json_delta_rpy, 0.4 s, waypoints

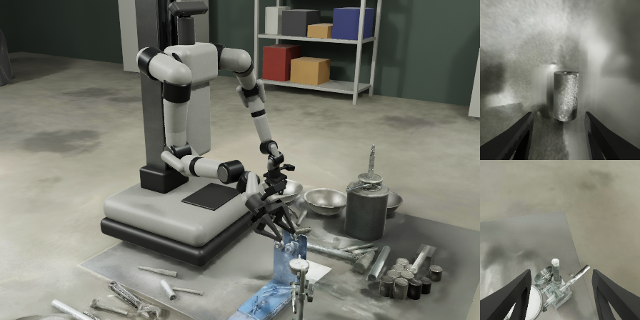R 586 -330 326, 86 -21 -47, -24 -97 0, 53. L 167 471 49, 7 22 -97, 92 -39 -2, 45. Base. Camera 1064 -1358 947, -48 80 -34, 86 52 0

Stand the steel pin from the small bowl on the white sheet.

{"right": {"position": {"x": -0.1, "y": -0.1, "z": -0.1}, "rotation": {"roll": 0.0, "pitch": 0.1, "yaw": 0.0}, "grip": 0.60}, "left": {"position": {"x": -2.8, "y": -1.1, "z": -23.9}, "rotation": {"roll": -0.5, "pitch": 0.4, "yaw": 0.0}}}
